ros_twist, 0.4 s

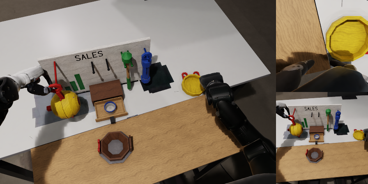R 523 -319 56, 6 -1 -100, 99 -16 6, 28, tips -31 85 170, -32 135 177, -32 98 117, -52 101 114, -69 103 109. L 567 244 254, 2 -34 -94, 100 -5 3, 7, tips -7 95 171, -7 128 182, 6 98 122, 25 101 123, 44 103 122. Camera 141 72 862, 48 -13 -87, -25 -97 0

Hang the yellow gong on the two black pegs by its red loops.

right_twist: {linear: {x: 0.000, y: 0.000, z: 0.000}, angular: {x: 0.00, y: 0.00, z: 0.00}}
right_gripper: {position: 0.034}
right_thumb: {thumb_x: 0.000, thumb_y: 0.000, thumb_z: 0.000}
right_index: {index_x: 0.000, index_y: 0.000, index_z: 0.000}
right_middle: {middle_x: 0.000, middle_y: 0.000, middle_z: 0.000}
right_ring: {ring_x: 0.000, ring_y: 0.000, ring_z: 0.000}
right_little: {little_x: 0.000, little_y: 0.000, little_z: 0.000}
left_twist: {linear: {x: 0.027, y: 0.004, z: 0.001}, angular: {x: 0.00, y: 0.00, z: -0.01}}
left_gripper: {position: 0.000}
left_thumb: {thumb_x: 0.000, thumb_y: 0.000, thumb_z: 0.000}
left_index: {index_x: 0.000, index_y: 0.000, index_z: 0.000}
left_middle: {middle_x: 0.000, middle_y: 0.000, middle_z: 0.000}
left_ring: {ring_x: 0.000, ring_y: 0.000, ring_z: 0.000}
left_little: {little_x: 0.000, little_y: 0.000, little_z: 0.000}
